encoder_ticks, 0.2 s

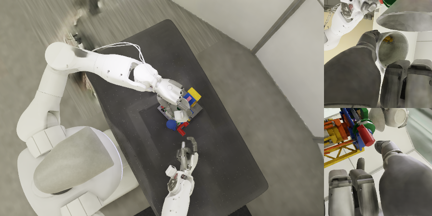R joints 81 -63 -19 98 12 7 19, 486 -127 245, 14 92 36, -70 -16 70, 34, tips -49 -76 196, -46 -116 195, -23 -77 97, -4 -81 91, 15 -88 82. L joints 107 -42 -14 89 -71 -5 14, 516 -15 378, 10 -70 -71, 75 -41 51, 53, tips -49 67 200, -49 133 199, -21 75 100, -1 76 94, 18 83 84. Camera 385 -87 1322, 8 14 -99, 87 -50 0
2973,1337,1833,3159,2184,2125,2260,34,-49,-76,196,-46,-116,195,-23,-77,97,-4,-81,91,15,-88,82,3271,1572,1890,3060,1237,1986,2213,53,-49,67,200,-49,133,199,-21,75,100,-1,76,94,18,83,84

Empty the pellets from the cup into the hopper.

2973,1337,1833,3159,2184,2125,2260,36,-49,-76,196,-45,-115,195,-23,-77,97,-4,-81,91,15,-88,82,3242,1566,1900,3052,1269,1966,2234,10,-49,67,200,-49,133,199,-21,75,100,-1,76,94,18,83,84
